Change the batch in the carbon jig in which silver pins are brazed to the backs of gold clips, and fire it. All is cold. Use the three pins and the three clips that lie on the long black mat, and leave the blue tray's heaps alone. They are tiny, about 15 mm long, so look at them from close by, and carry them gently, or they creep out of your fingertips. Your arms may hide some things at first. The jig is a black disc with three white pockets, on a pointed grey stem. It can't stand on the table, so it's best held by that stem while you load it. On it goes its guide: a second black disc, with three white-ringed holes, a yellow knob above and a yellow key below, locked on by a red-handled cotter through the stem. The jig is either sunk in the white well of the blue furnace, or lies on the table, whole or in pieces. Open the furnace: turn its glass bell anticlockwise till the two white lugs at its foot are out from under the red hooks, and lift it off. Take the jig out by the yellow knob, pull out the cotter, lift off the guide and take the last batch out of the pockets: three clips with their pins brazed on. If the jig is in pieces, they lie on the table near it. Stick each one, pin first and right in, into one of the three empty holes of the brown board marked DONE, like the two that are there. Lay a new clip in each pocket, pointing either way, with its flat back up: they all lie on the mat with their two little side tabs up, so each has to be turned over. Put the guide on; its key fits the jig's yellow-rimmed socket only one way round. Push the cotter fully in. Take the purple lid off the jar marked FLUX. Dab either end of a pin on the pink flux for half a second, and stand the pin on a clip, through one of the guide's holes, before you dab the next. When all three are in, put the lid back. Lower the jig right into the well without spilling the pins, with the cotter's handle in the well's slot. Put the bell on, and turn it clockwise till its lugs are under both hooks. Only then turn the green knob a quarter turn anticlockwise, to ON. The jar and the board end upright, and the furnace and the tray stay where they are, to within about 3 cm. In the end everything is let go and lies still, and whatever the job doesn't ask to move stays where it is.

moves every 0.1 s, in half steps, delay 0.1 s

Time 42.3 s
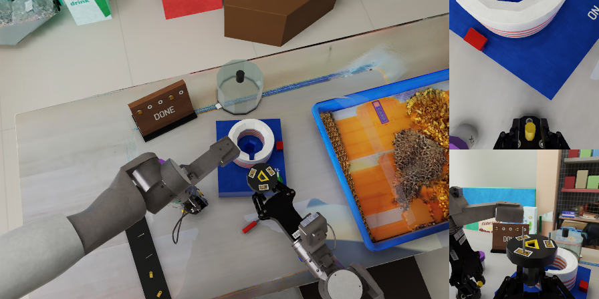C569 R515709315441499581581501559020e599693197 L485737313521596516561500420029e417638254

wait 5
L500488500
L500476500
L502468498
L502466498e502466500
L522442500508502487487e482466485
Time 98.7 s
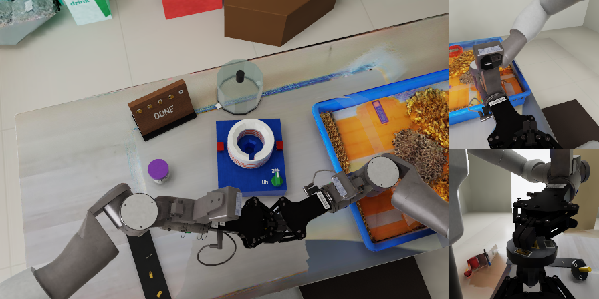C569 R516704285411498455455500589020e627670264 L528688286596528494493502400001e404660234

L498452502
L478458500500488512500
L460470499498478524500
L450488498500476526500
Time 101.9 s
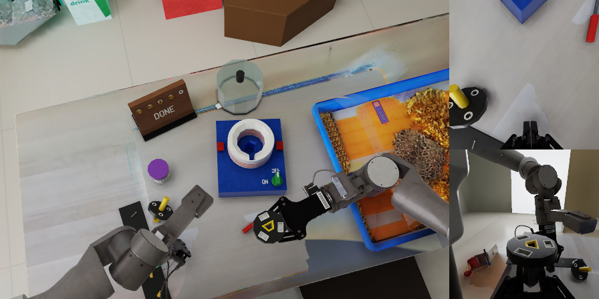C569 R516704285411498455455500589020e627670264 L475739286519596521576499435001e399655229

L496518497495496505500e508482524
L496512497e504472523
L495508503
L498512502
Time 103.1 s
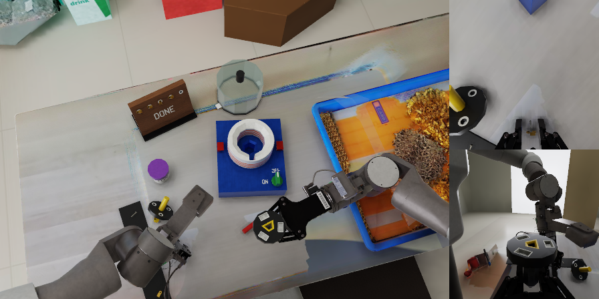C569 R516704285411498455455500589020e627670264 L474745286515597519578501437021e401652234

hold
hold
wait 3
L500496502512498490500
L500492502525498482500
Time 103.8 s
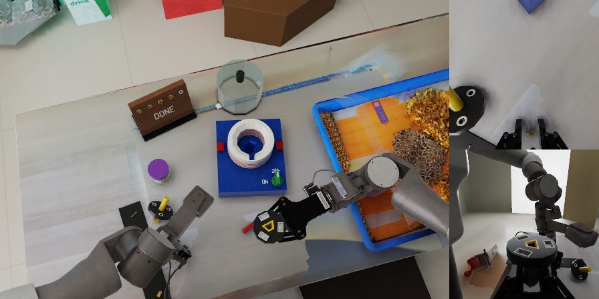C569 R516704285411498455455500589020e627670264 L474744287516596521578501437021e401652232

L495496491528496478500
L500498486526496476500
L496500485526496478500
L496502487528496478500
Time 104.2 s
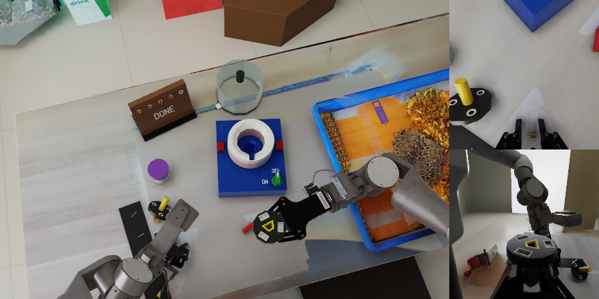C569 R516704285411498455455500589020e627670264 L474742288530586542580502439021e395652219

L496504487526496478500
L494506485526496478500
L494504487526496478500
L492508487526494478500
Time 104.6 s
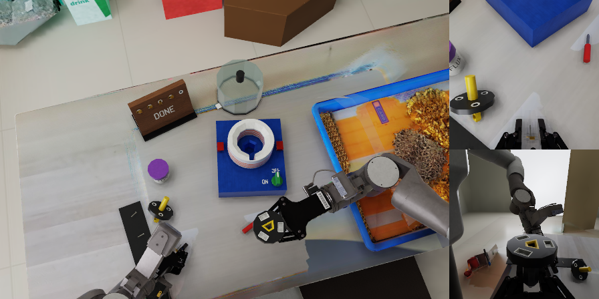C569 R516704285411498455455500589020e627670264 L474741287542568560581502442021e392653207

L492508488528494480500
L492510487526496480500
L492510488526496478500e507532481
L491510490528496480500e512540488
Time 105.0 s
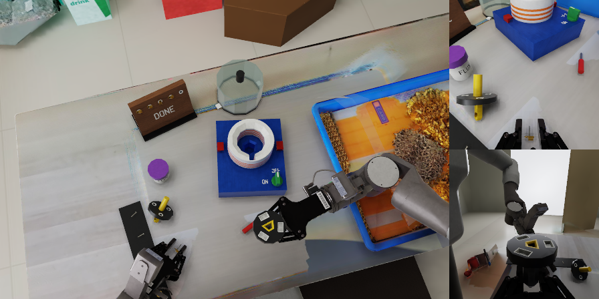C569 R516704285411498455455500589020e627670264 L474739286549546574583501444021e392656202

L495512493514498488500
L497512495
hold
hold
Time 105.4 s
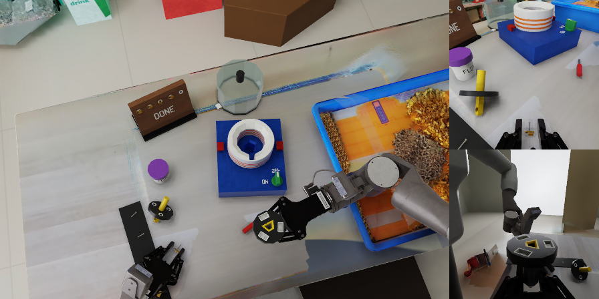C569 R516704285411498455455500589020e627670264 L473741285551535578584499445021e394661200

hold
L500506500500504502500
L500512500500508500500
L500510502
L498510502
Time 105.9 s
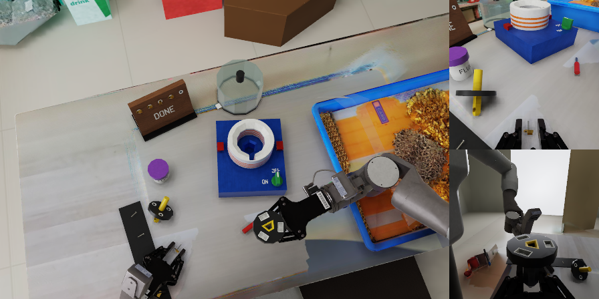C569 R516704285411498455455500589020e627670264 L473742285554535577582499443021e394661201

L502510500502502500500
L500508500
L500504498
L500502498498500502494
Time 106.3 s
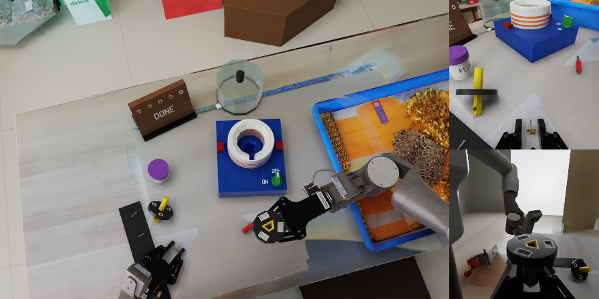C569 R516704285411498455455500589020e627670264 L473743285554534577582500442021e394662202

L502502498498500502494
L500502498500502500489
L500502498500502500491
L498502498500500500492
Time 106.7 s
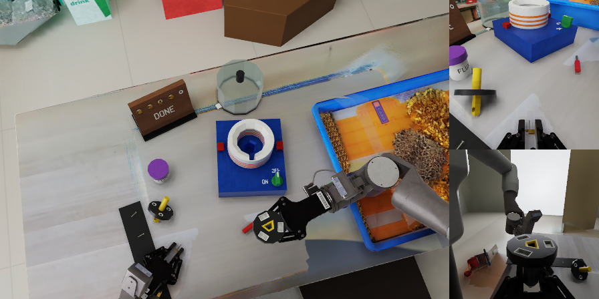C569 R516704285411498455455500589020e627670264 L473743285555535576581500442013e394661202

L500502498500500500494
L500502498500500502495
L500502498500500502495
L500502498500500500504
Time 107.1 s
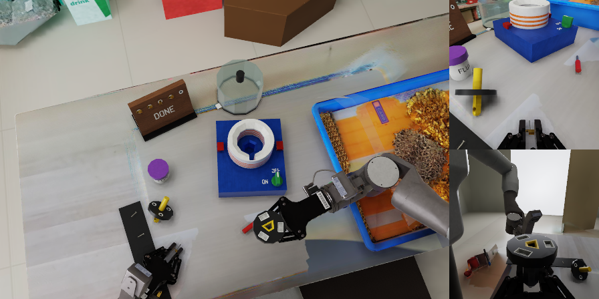C569 R516704285411498455455500589020e627670264 L473743285555535576581500442012e394661202

hold
hold
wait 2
L500494498
L500486498
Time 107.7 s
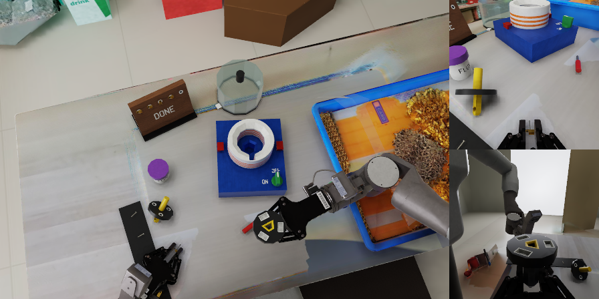C569 R516704285411498455455500589020e627670264 L473743285554535576582500442012e394661201

L501468504500498500500
L500454510500496500500
L502450537497484495500
L504454560495474493500
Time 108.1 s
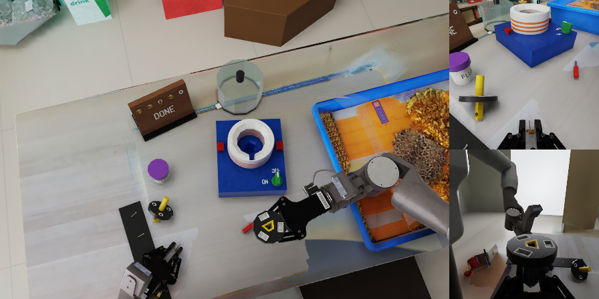C569 R516704285411498455455500589020e627670264 L473738286552536578583499445012e393659200

L513464545499484496500
L514470547499482494500
L506474562495472493500
L514474549497480493500
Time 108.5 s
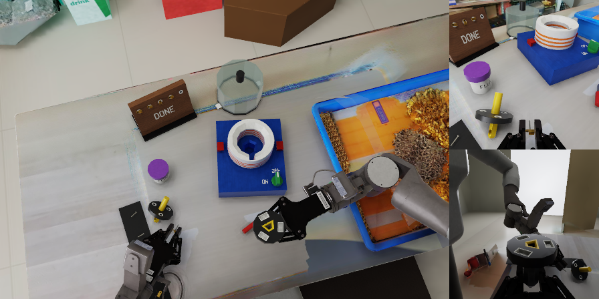C569 R516704285411498455455500589020e627670264 L473733297539538584592494460012e394661204

L516474549499480494500
L508476562495472493500
L514476551497480493500
L511476553499482496500e525532531
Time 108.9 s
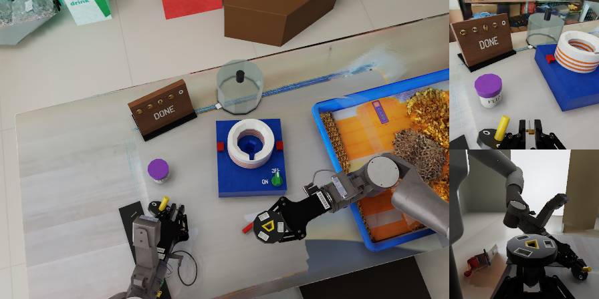C569 R516704285411498455455500589020e627670264 L475729307526539588597489477012e398666212

L505480564497474495500e534540540
L510478561499478494500
L512480561499480494500
L504484570497476493500
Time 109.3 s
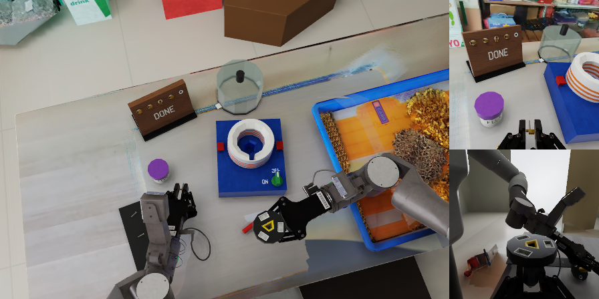C569 R516704285411498455455500589020e627670264 L476726318513541591599486493012e404673220

L508478570499476494500
L506480572499476494500
L506484574499478494500
L503482576499478494500
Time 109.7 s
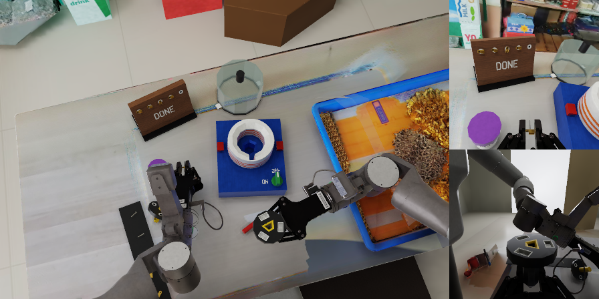C569 R516704285411498455455500589020e627670264 L477724332499543590598481510012e413678231

L503484576499476494500e564526543
L503484578501476494500e568524542
L504490574499478494500
L502492573499478494500
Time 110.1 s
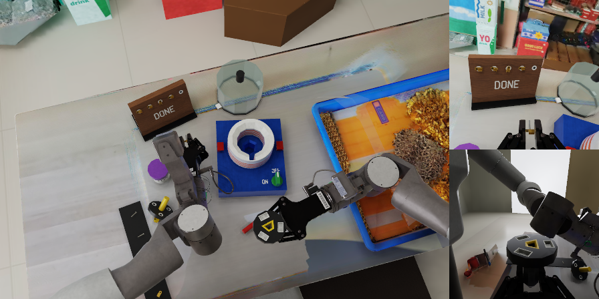C569 R516704285411498455455500589020e627670264 L477721346486544589594478526012e426681240

L499486575501476494500
L500488569499478494500
L500492547499486496500
L494496537501488496500e540500517
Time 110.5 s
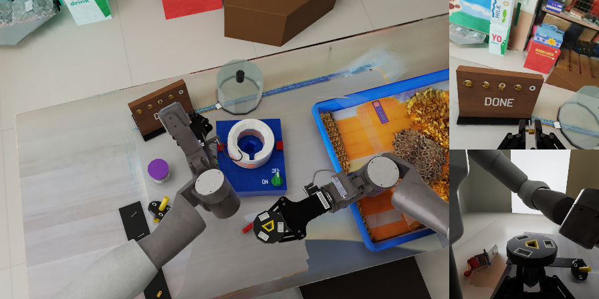C569 R516704285411498455455500589020e627670264 L478720360475545586588474539012e439681249

L490500535501488496500e538500515
L492502533499490494500
L493502527501492496500
L492498523501492496500
